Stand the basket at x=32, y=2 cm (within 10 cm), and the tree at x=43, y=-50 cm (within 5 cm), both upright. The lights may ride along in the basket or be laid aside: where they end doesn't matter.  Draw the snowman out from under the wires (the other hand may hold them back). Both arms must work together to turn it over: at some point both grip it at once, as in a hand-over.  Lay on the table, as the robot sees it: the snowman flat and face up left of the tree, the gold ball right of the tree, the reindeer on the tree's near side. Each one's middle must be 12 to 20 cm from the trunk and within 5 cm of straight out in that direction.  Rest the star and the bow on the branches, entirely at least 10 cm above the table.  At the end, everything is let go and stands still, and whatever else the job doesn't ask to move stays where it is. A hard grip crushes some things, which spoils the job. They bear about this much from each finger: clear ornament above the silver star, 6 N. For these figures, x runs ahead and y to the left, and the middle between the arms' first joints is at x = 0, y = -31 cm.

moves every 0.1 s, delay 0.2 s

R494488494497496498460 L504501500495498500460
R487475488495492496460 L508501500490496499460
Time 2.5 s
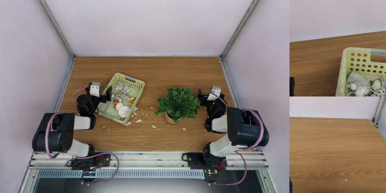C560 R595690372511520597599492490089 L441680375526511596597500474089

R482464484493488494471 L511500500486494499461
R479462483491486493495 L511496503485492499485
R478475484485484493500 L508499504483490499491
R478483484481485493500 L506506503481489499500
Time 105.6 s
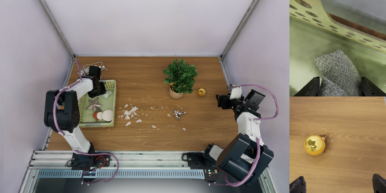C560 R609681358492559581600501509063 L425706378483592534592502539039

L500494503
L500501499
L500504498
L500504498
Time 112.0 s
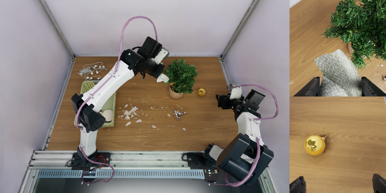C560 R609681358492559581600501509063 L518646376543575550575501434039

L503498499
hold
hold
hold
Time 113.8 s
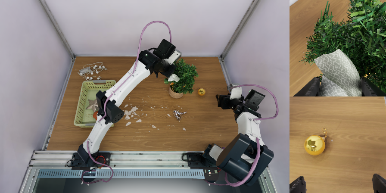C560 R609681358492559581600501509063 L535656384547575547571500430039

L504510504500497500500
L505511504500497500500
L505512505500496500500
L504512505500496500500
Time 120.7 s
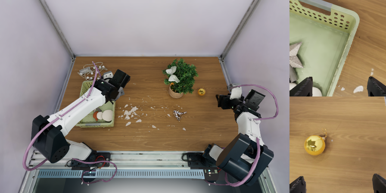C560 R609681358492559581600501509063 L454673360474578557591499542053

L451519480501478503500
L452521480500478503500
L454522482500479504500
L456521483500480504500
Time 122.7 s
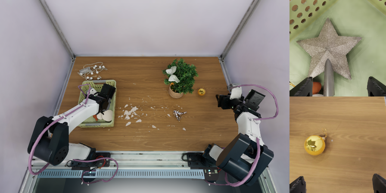C560 R609681358492559581600501509063 L430697353456578546568496573053

L488503491495499505500
L489502492496499505500
L491501493497499505500
L494501494497499504500
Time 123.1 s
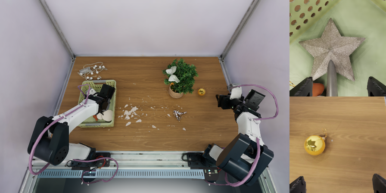C560 R609681358492559581600501509063 L429698352456578545568497573053

L496500495498500502500
L498500498
hold
hold
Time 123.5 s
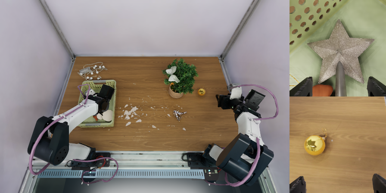C560 R609681358492559581600501509063 L427698351453577542568502573053

hold
hold
L498510504501498500519
L496519507501497500519
L494525509501497500512
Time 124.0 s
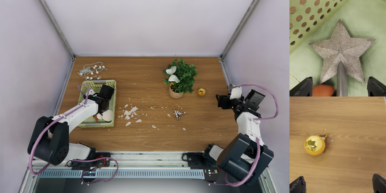C560 R609681358492559581600501509063 L427698350452577542568502573057

L496524512502497499500
L497517514503499499500
L498511516504500498500
L498509515504500498500
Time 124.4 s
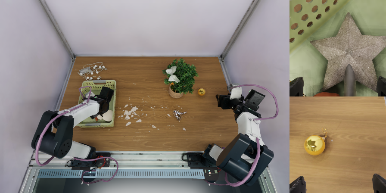C560 R609681358492559581600501509063 L424705350450578538566505575072

L498509513503501498500
L500509512503501498500
L501510511502501498500
L501510511502501498500
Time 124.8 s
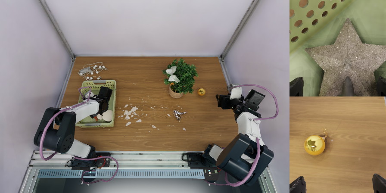C560 R609681358492559581600501509063 L422707353449577539565504576072

L502509509502501498500
L503506508502501497500
L504504506502502497500
L504504506501501497500
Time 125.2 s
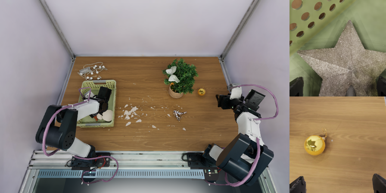C560 R609681358492559581600501509063 L421709354449576539565504576072

L505504505501501497500
L505504505501501497500
L505503504501501497500
L504502503
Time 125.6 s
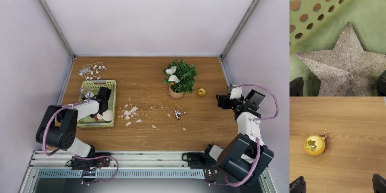C560 R609681358492559581600501509063 L421710355449576540565503576072

L503501503
L501500502
hold
hold
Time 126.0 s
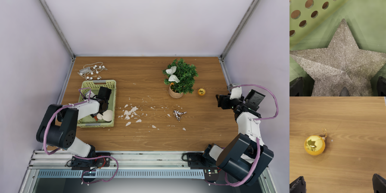C560 R609681358492559581600501509063 L422710355451577541565501576072

hold
L499499500500500501481
L499499500500500501481
L499499500500500501487
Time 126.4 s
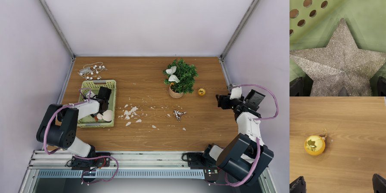C560 R609681358492559581600501509063 L422711356452577541566501576069

L499499500500500501495
L500499500500500501495
L500499500500500500495
L500499500500500500505
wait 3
L503487506
L506475512
L517455513
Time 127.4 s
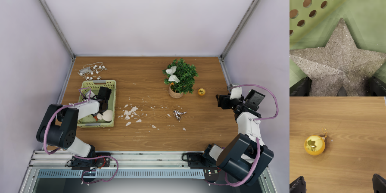C560 R609681358492559581600501509063 L422711356452577541566501575058

L528441511
L536436502500501500500
L539436494499501501500
L538443490500506502500
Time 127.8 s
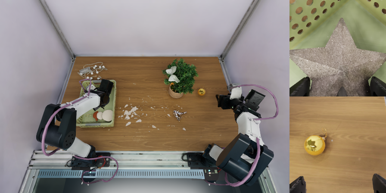C560 R609681358492559581600501509063 L428699362453577543567499574058

L540449489501513503500
L542454490503518503500
L545452494505522503500
L548450500506524502500
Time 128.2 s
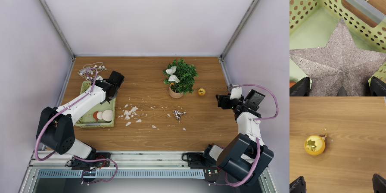C560 R609681358492559581600501509063 L442682362459577549575498566058

L549449503507525502500
L550449503507526502500
L552449503507527502500
L554450502507527501500
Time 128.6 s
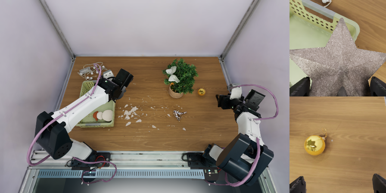C560 R609681358492559581600501509063 L458670363471573562588495547058

L556450502507528501500
L557453502506529501500
L559457503505529501500
L561459504505530501500
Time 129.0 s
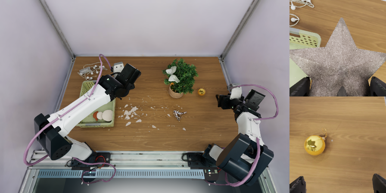C560 R609681358492559581600501509063 L473655365488567573597493523058

L563458503505530500500
L565459502506531500500
L568458502506532499500
L566469502506529499500
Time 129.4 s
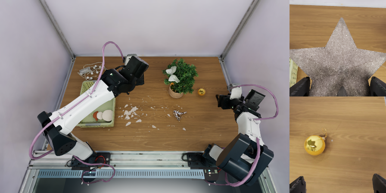C560 R609681358492559581600501509063 L488642367506563577600494497058

L564477502505527499500
L560484500505525499500
L561486501505523498500
L561484502506523496500
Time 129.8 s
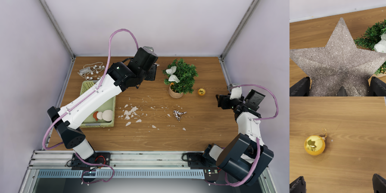C560 R609681358492559581600501509063 L505635369524561576596497472058

L563483502506522495500
L550484500506518494500
L550483499506518494500
L552483498506519494500
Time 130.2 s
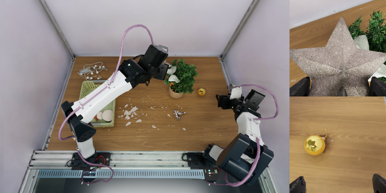C560 R609681358492559581600501509063 L519635371536560571589499455058

L559480501507520493500
L550483499505517494500
L549491498504518495500
L548494497504518496500
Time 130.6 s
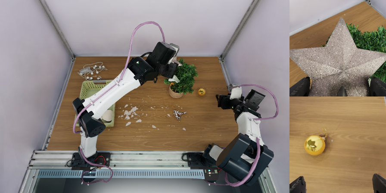C560 R609681358492559581600501509063 L531634373546557568583500444058

L542494496503516497500
L535504496500513499500
L526512494498509501500
L521514494497507501500
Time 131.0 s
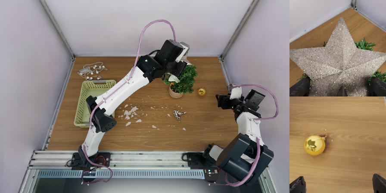C560 R609681358492559581600501509063 L542634376554554564576501435058

L516508493498506500500
L515505493498505499500
L514502492499505499500
L514500493499505498500
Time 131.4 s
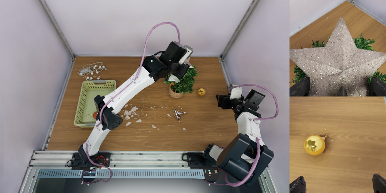C560 R609681358492559581600501509063 L546640377554559561574502432058

L514502493499504498500
L514504493499504498500
L514503493499504498500
L514503494499504498500
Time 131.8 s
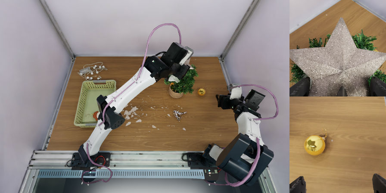C560 R609681358492559581600501509063 L547643377553560560573503432058

L514504494499504498500
L513501493499504498500
L511496492499504497500
L511495492499504497500
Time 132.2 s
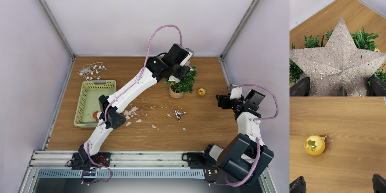C560 R609681358492559581600501509063 L547645378552562559573503432058

L511496492499504497500
L511496492500504497500
L509496493500504497500
L507496494500503497500
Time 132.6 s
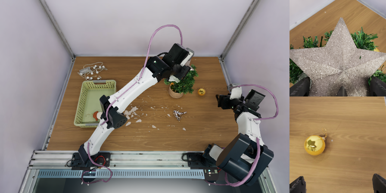C560 R609681358492559581600501509063 L548645378552562559573503432058

L504497498
L502495500
L500492500
L498491499
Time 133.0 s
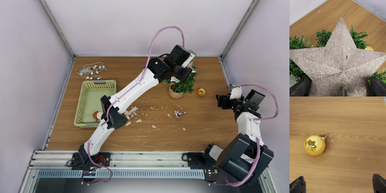C560 R609681358492559581600501509063 L551646376555562556571501429058

L498491499
L498492499
L498492499
L498493500
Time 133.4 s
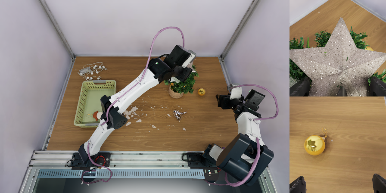C560 R609681358492559581600501509063 L551646376555561556571501429058

L498495501
L499497501
L499499502
hold
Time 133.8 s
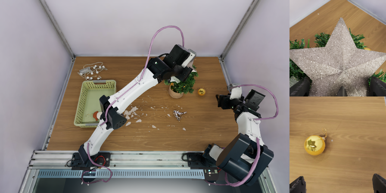C560 R609681358492559581600501509063 L551645375556561556570501429058

hold
L499500501500499501517
L500500500500499501517
L500499501500499500513
L500506501
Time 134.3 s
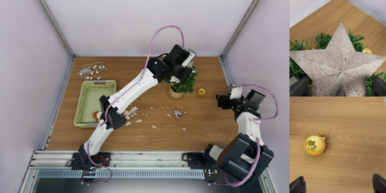C560 R609681358492559581600501509063 L551644375557560556570500429068

L500514501498500503500
L500514501498500503500
L500514501498500503500
L500511500498500503500
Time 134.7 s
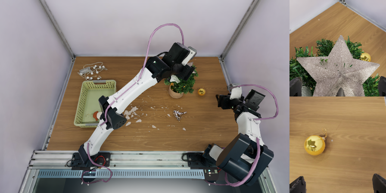C560 R609681358492559581600501509063 L551641376558558557570500429074

L492491495501500499500
L484472490504501496500
L472474486503504498500
L463463485504506496500
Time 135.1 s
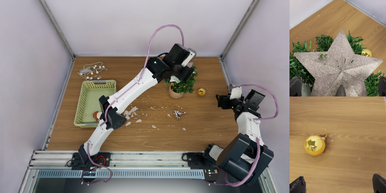C560 R609681358492559581600501509063 L550645375556562556570501429074

L459463487505509497500
L457475491504509499500
L459490492503510501500
L461502490501511503500
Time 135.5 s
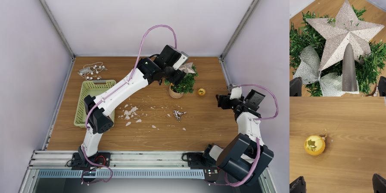C560 R609681358492559581600501509063 L538643369555565552568502426074

L474499491501510502500
L474495491502511501500
L471494490502511501500
L461502486500512504500
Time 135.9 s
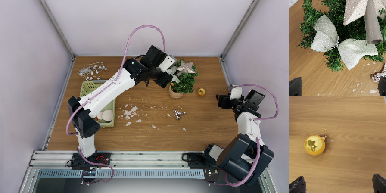C560 R609681358492559581600501509063 L526647367554570547563504422074

L468496490501510502500
L468498488500510503500
L467503485499511504500
L461511482497512506500
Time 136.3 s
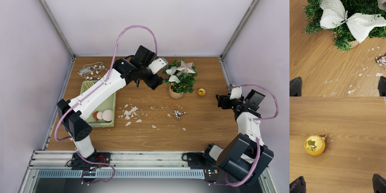C560 R609681358492559581600501509063 L517649365554573543558506418074

L467507484498510505500
L467505484498510504500
L467507482498512505500
L460511481497512506500
